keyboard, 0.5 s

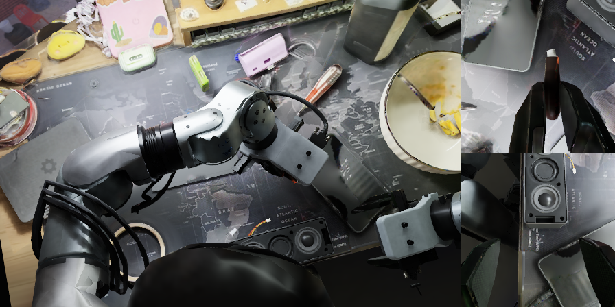R 188 629 6, -63 76 -16, -24 0 97, 63. L 78 665 104, 38 88 -30, -60 -1 -80, 12. Camera 727, 0 98 19, 100 0 0

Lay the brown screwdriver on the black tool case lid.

L> a67 r2 s2 q13 j1 x12
